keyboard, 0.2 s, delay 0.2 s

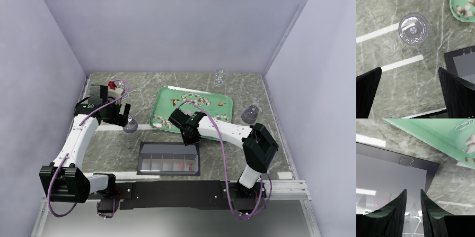R 69 875 394, -1 95 32, 95 -9 29, 20. L -274 780 466, 15 83 54, 96 1 -29, 86. Camera 948, 1 86 52, 100 -1 0

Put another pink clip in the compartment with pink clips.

R> d8 f11 w25 q9
